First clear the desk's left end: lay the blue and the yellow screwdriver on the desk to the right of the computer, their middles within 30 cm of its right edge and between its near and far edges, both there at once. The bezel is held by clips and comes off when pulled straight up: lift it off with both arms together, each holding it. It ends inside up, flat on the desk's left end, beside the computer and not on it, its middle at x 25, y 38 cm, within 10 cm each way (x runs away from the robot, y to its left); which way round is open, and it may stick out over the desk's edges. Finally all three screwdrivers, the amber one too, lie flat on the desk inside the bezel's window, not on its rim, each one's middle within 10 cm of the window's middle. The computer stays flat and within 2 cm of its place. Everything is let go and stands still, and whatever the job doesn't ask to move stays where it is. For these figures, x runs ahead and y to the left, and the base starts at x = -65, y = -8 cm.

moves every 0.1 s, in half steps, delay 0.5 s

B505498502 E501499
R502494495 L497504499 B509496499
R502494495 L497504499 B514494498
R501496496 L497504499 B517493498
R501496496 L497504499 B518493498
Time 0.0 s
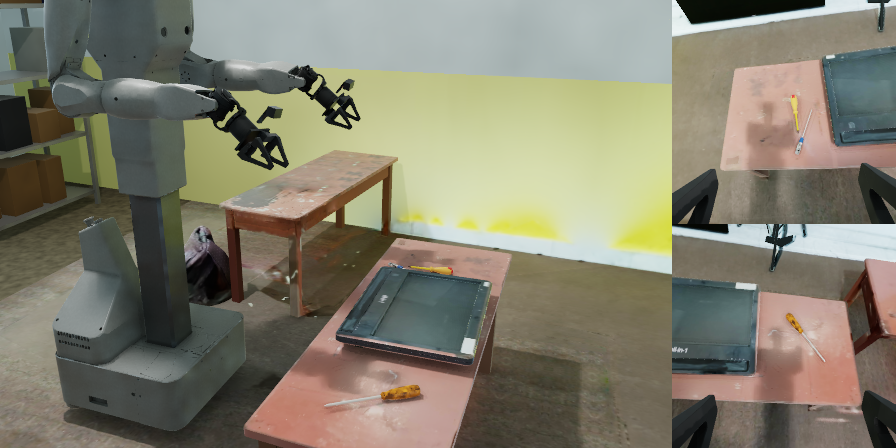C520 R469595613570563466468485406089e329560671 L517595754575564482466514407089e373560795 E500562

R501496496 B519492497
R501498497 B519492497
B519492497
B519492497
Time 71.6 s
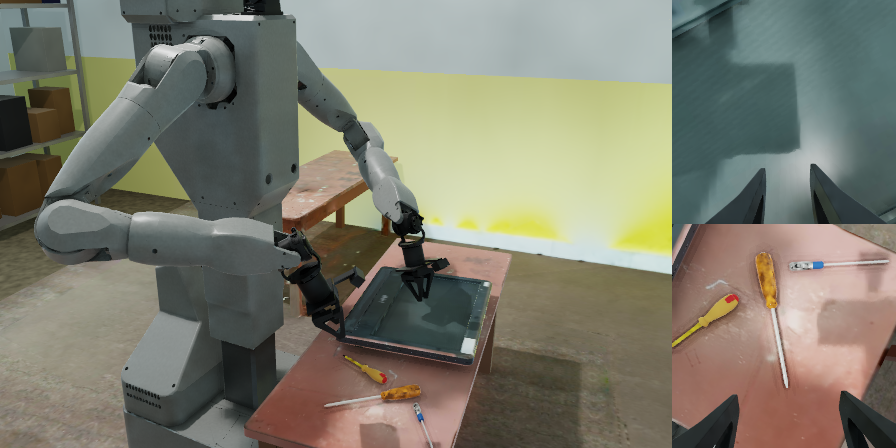C520 R508670548545589507507504400061e378610530 L566696644523594475432497427028e518608752 E500562

R597594718499538528500e636598792 L512500649506474503500
R596612720500536527500e635592795 L513498647507474505500
R596636720500534527500e640590783 L515496634506476503500
R594648708501530524500e639584750 L512506606505482502500
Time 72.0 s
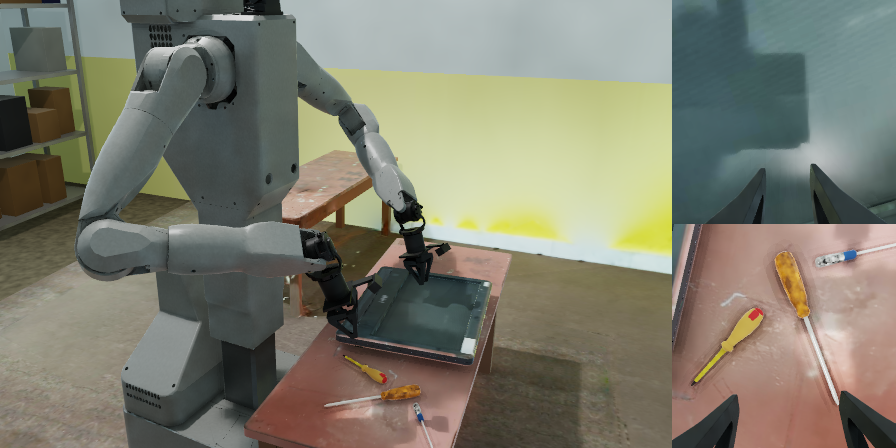C520 R517680566538592500490504401061e391620538 L569697671525595482447497415028e514595767 E500562

R587650698502524521500e633568717 L506518580503488501500
R575632675500520518500e619550677 L500520543501492502500
R564608649501514515500e605534637 L495518521e487510500
R549578616501510511500e580520603 L496510505e488510499
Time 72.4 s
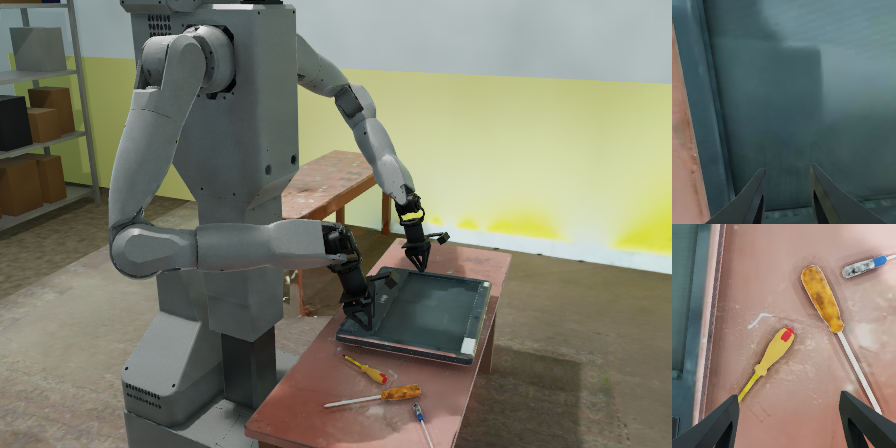C520 R526683576535594495480503402061e402627554 L572699698525596489462499407028e511582775 E500562

R537542576500506504500e556510565 L490508498
R518512536e527502531 L489504501
L494502501
R496502484 L494500501
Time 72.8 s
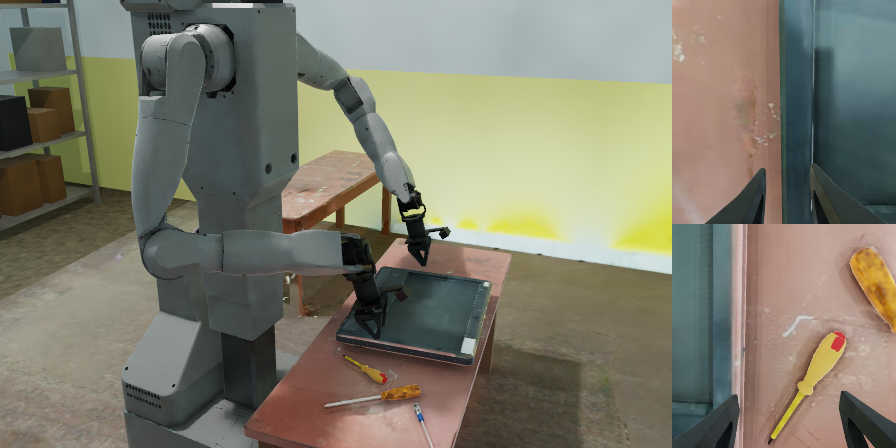C520 R532699592527596494472502404061e412633571 L574702710526596492469501405028e510578778 E500562

R494502488 L496500500
R496502493 L496500500
R497500495
hold
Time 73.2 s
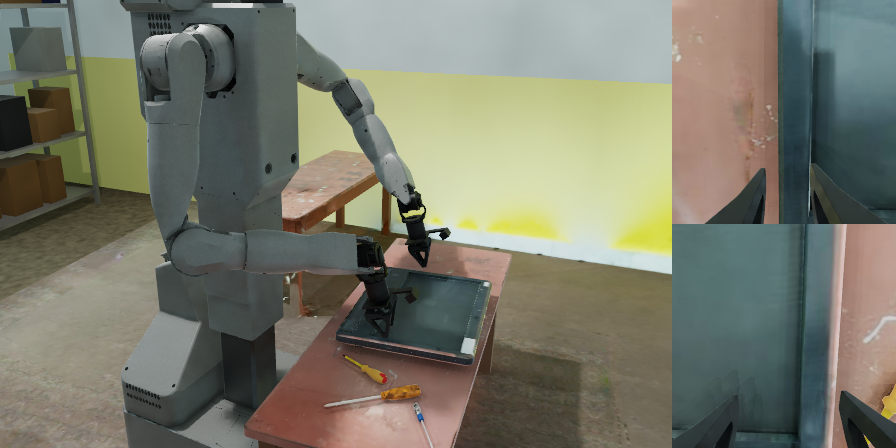C520 R537704605526596495470503405061e419636582 L574702709526596492469500405028e509579778 E500562

hold
hold
hold
R498500496 L499498498500500500534
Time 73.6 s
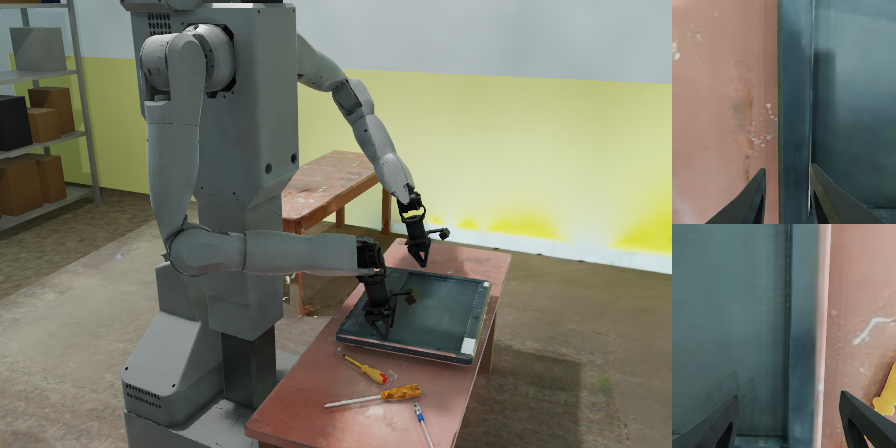C520 R537704603525596494470502405061e419635581 L574702709525596492469500405028e509579778 E500562

R496504493 L498504496500500500534
R495510491 L498508496500500500522
R494512489501502502500 L497510495500500500505
R497512490 L500504496
R498510496e508492476 L502500495
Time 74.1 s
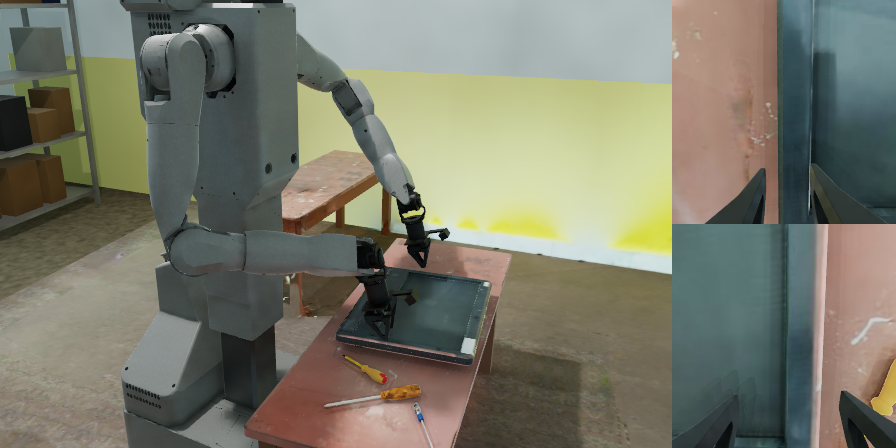C520 R537704603525596493470501405061e419635581 L574703709525596492469500405040e509580778 E500562

R500508500e509490473 L505502497
R502506495 L505504497
R504504491 L504506498
R502506499 L503504496
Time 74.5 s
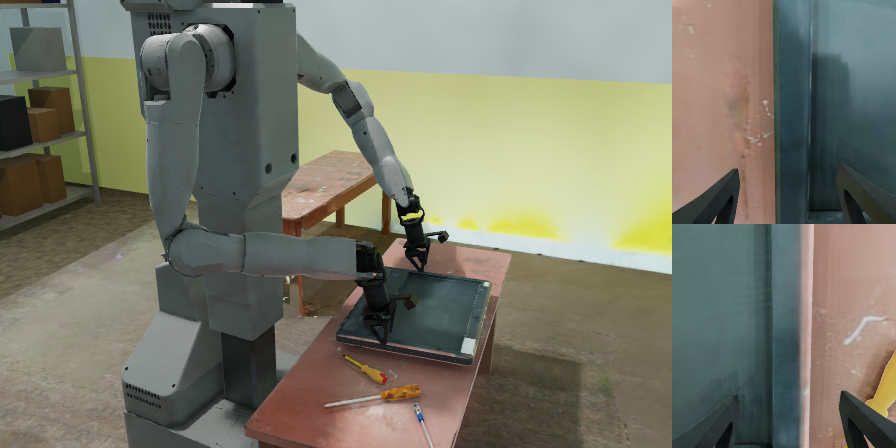C520 R536707600524597493469501405061e419635579 L573705708525597492469500405061e508581777 E500562

R501504502 L505502497
R499504503 L505500497
R499504503 L505500497
R500502504 L507500496
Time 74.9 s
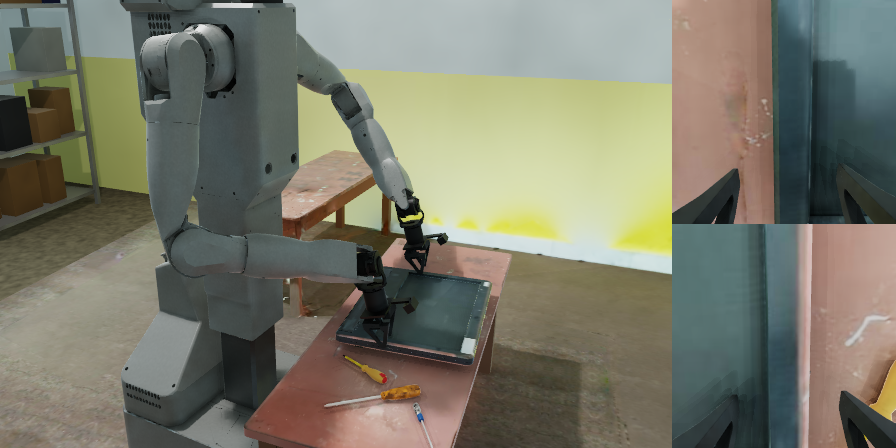C520 R536709600524597493468501405061e420634577 L572707709525597492469500405061e508582777 E500562

L507502496
R499500503 L507502496
L507502496
L507500496
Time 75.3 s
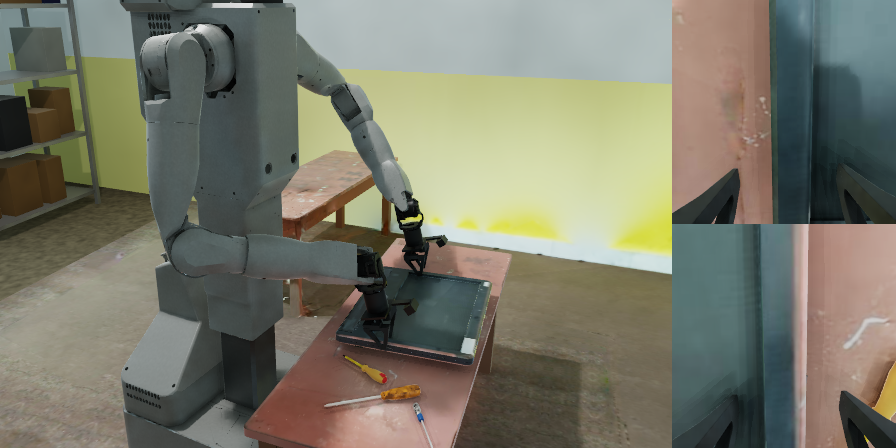C520 R536709600524597493468501405061e420634576 L572708709524597492469500405061e508583776 E500562

L507498496
L507496496
L507496496
L507494496
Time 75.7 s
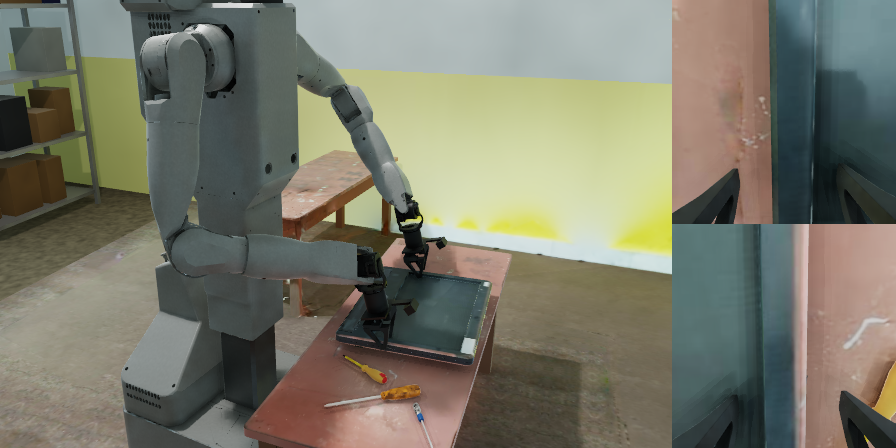C520 R536709600524597493468501405061e420634576 L572710709524597492468500405061e507584775 E500562

R500500500 L500500500500500500500
hold
R498498501
R497496499
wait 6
R500500500 L502498499
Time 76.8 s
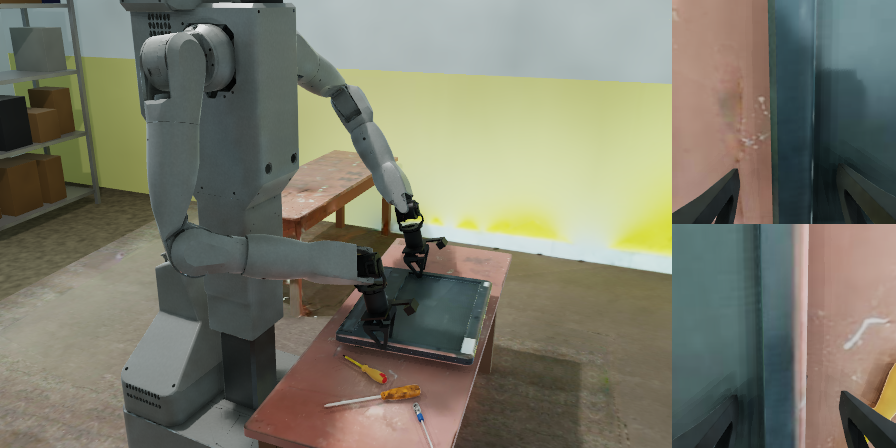C520 R536710600525597493469501405061e420634576 L572710709524597492468500405061e508584775 E500562

R500500500
R500500500 L502496499
R500502500 L502496499
R500504500 L502496499
R500504500 L502496499
R500504500 L502496499
R498504501 L502496499
R498504501
R498504501
L502498499
R500500500 L500500500
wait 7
R500500500500500500460 L500500500500500500460
R500500500500500500460 L500500500500500500460
R499502498498500501460 L503498505502500499460
R498500496498500501473 L505498509502500499470
R498500496498500501476 L501498502500500500476
R498502496498500501476 L502498504500500500476
R499500498498500501476 L501498502500500500476
hold
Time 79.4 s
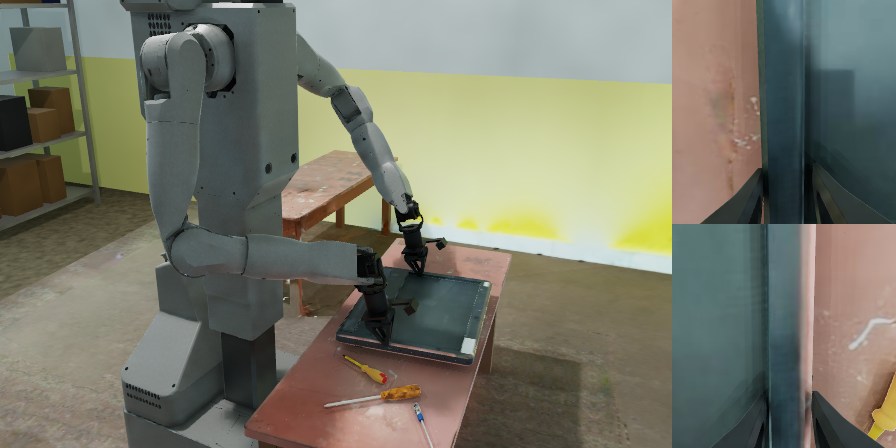C520 R536710600525597494469503405026e420634576 L572710708523597492468499405026e508585775 E500562

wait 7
R498498496 L502496504
R498494496 L501492502
R498492496 L501490502
R499490498 L500490500
R499490498e503492480 L501488502
R500488496e506492477 L504486503
R498488492 L505484502
R502484495 L505484502
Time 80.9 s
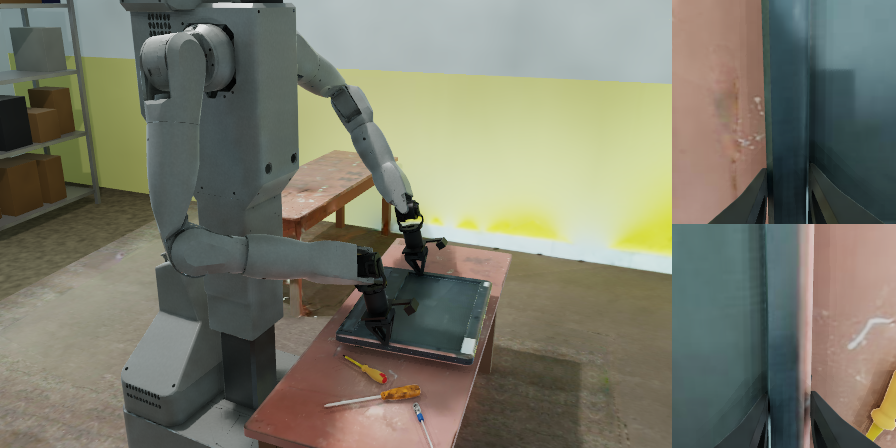C520 R536710600525597494469502405025e421634576 L572710708523597492468500405026e508584775 E500562

R500484496 L504484503
R500484496 L504484503
R500482496e502492478 L504484503
R502484495e505490475 L504486503
R498488492 L504486503
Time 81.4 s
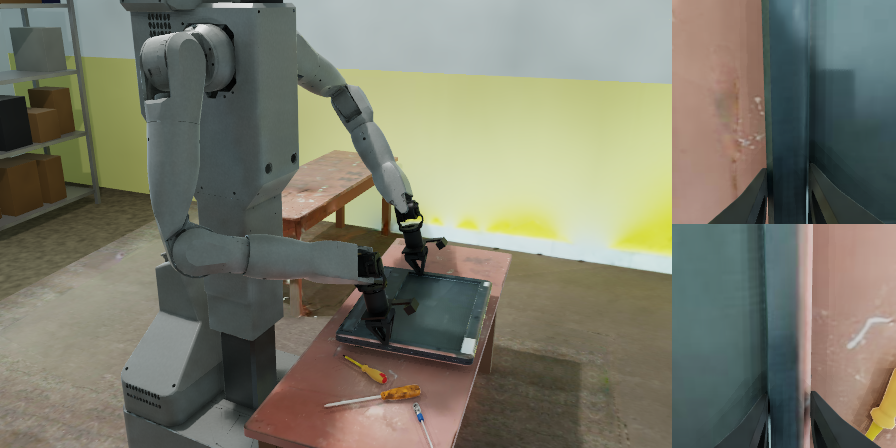C520 R536709600525597494468502405026e421634574 L572709708524597492468500405026e508584775 E500562

R500486496 L504486503
R502484495 L503486501
R500486496 L504486503
R502484495e504490478 L502486504
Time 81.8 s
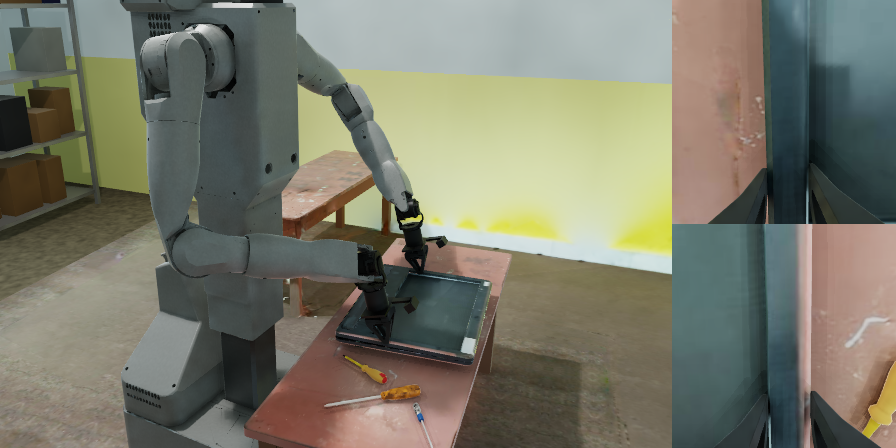C520 R536708600525597493468502405026e422633572 L572708708524597492468500405026e508583776 E500562

R502484495e507488474 L501486502
R496484493 L502482504
R501480493 L502480504
R503470494 L502474504
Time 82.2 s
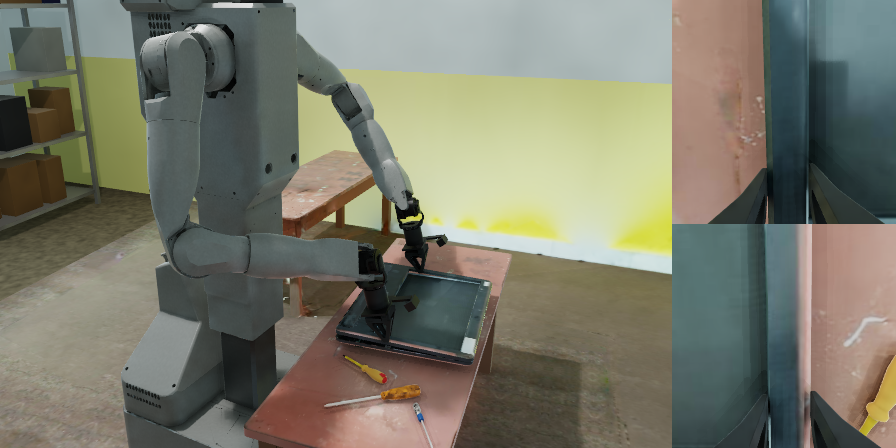C520 R536707600525597494468502405025e422633570 L572707708524597492468500405026e508582776 E500562

R503468496e471518567 L504468503
R496466505e465520585 L505460509
R494464514 L503456514
R497464508 L503458510
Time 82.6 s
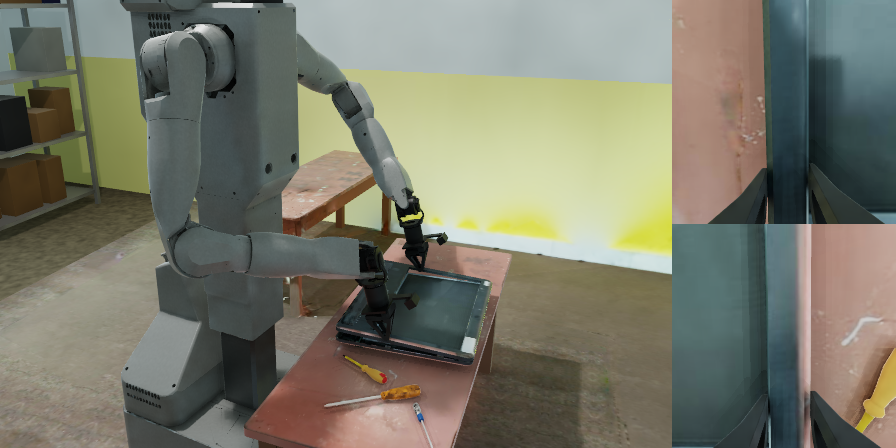C520 R537705600524597493468502405025e422633571 L571705708524597492468500405026e509581777 E500562

R497468508 L507460505
R502474499 L507472501
R503478496 L507478496
R503486496 L506486499
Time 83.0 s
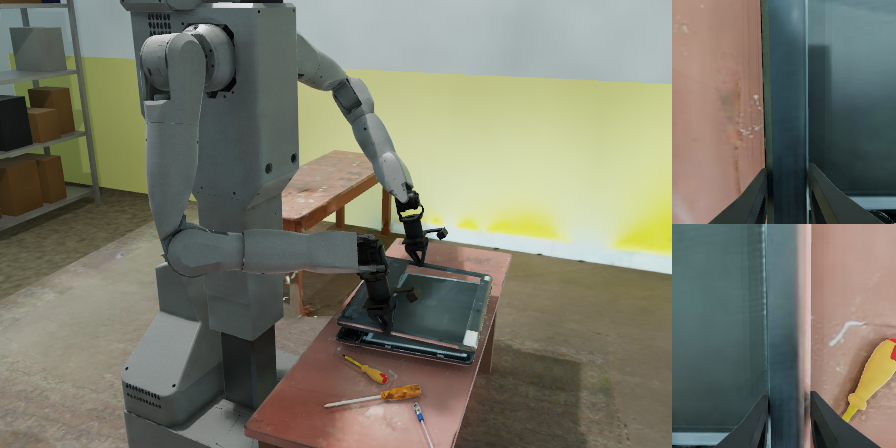C520 R536699599524597493469501405025e418635581 L571699707523597491468499405026e509577779 E500562

R504490498 L508490498
R504490498 L508492498
R504490498 L505492497
R501494497 L504494498
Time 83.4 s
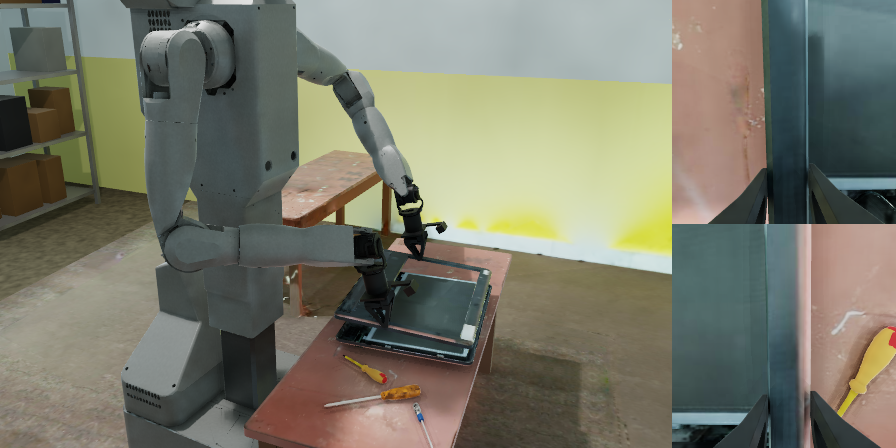C520 R535696600524597494468502405025e416634586 L570696708523597492468500405026e509573780 E500562

R501496497 L504494498
R499496498 L504494498
R499496498 L502496499
R498496496
hold
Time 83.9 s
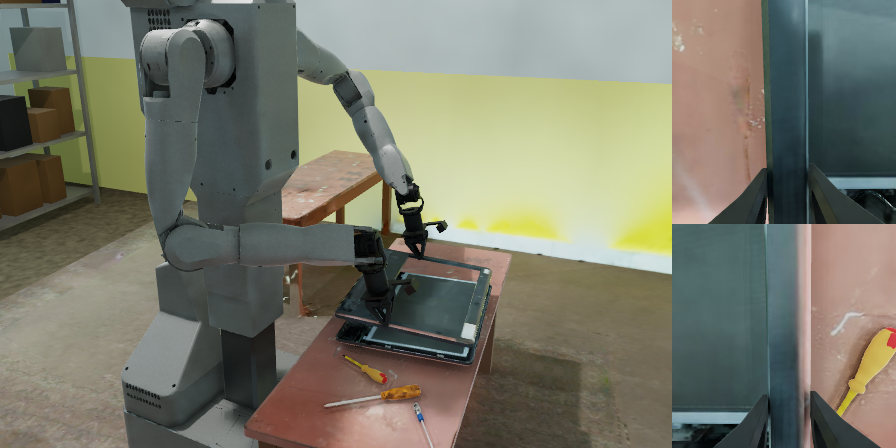C520 R536695600525597494468502405025e416634586 L571695708523597492468500405026e509573780 E500562

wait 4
L500496500
L501496502
L500496500
L501496502
hold
L501496502
L501496502
L501496502
L501496502
L501496502 B501504503
B501509506
B501514508
B501518509
R501496502 B501519510
B501520511
R501496502 B501520510
B501520510
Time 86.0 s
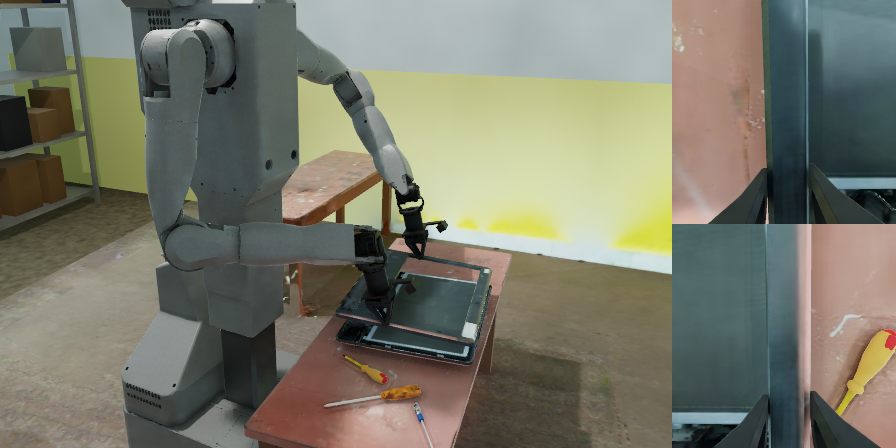C520 R537695601525597494469502405025e417634587 L571695709523597491468499405026e509573781 E500562

B501520510
B501520510
B501520511
B501520511
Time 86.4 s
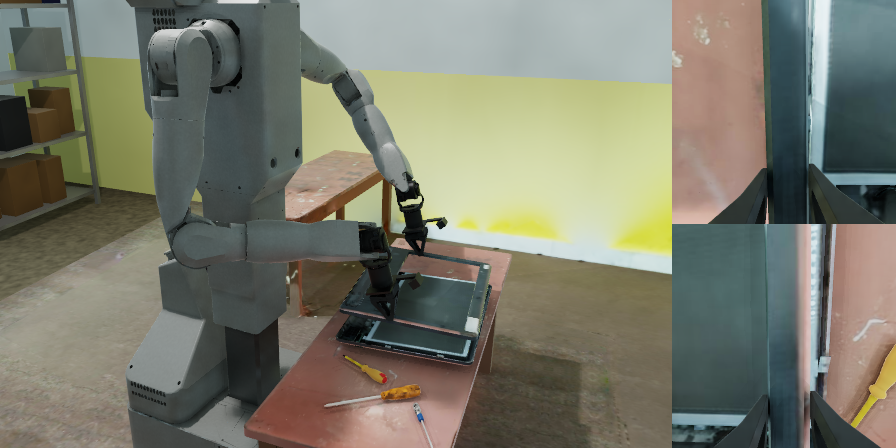C520 R540695608525597494471502404025e420634591 L572695717523597492470499405026e509572787 E500562

B501520510
B501520510
B501519510
B501519510
